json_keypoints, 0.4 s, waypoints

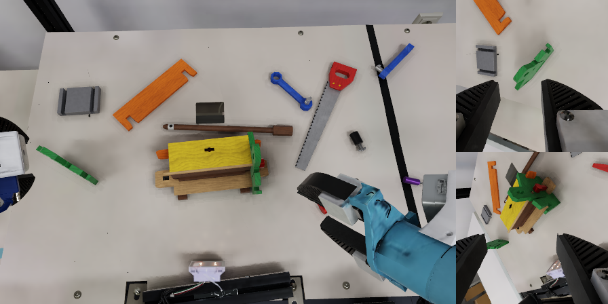R 174 -154 204, 54 48 -69, -50 -48 -72, 73. L 257 256 193, 36 -14 -92, -93 -11 -35, 42. Camera 105 -31 619, 34 -1 -94, -3 -100 0
{"right": {"points": [109.3, -212.0, 287.3, 196.9, -132.1, 237.5, 150.9, -176.8, 170.8]}, "left": {"points": [213.0, 272.4, 303.1, 228.1, 252.4, 181.8, 285.3, 259.2, 203.4]}}

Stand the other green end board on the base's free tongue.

{"right": {"points": [109.4, -212.1, 287.5, 197.1, -132.0, 237.8, 150.9, -177.0, 170.8]}, "left": {"points": [246.0, 206.7, 269.0, 252.7, 231.0, 147.9, 308.2, 212.6, 162.2]}}
